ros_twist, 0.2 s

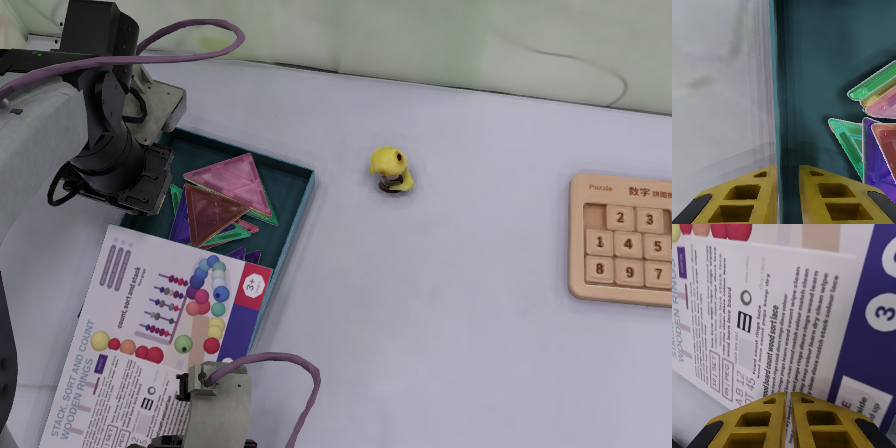R 116 153 28, 33 50 -80, 13 -86 -49, 2. L 363 234 30, 8 -3 -100, -21 -98 1, 10. Camera 56 -2 817, 35 4 -94, 11 -99 0

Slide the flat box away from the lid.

right_twist: {linear: {x: 0.000, y: 0.001, z: -0.009}, angular: {x: 0.00, y: 0.00, z: 0.00}}
right_gripper: {position: 0.002}
left_twist: {linear: {x: 0.000, y: 0.000, z: 0.000}, angular: {x: 0.00, y: 0.00, z: 0.00}}
left_gripper: {position: 0.000}
